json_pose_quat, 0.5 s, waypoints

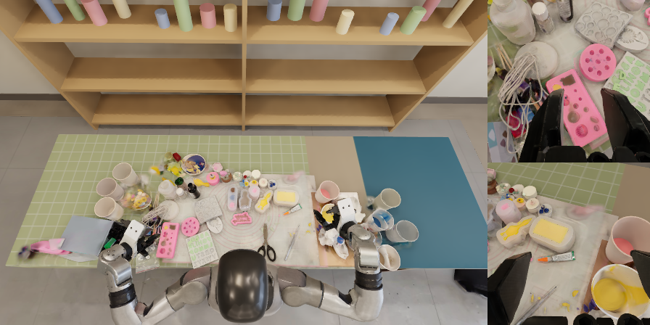R 232 -279 210, 73 31 -61, 35 -93 -5, 81. L 147 313 166, 58 -39 -72, -52 -85 4, 28. Camera -11 6 1024, 45 0 -89, 1 -100 1
{"right": {"position": [0.232, -0.279, 0.210], "rotation": [0.100, -0.885, -0.150, -0.428], "gripper": 0.081}, "left": {"position": [0.147, 0.313, 0.166], "rotation": [0.119, 0.894, -0.246, 0.355], "gripper": 0.028}}

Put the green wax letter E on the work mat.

{"left": {"position": [0.131, 0.226, 0.049], "rotation": [0.058, 0.904, -0.406, 0.124]}}
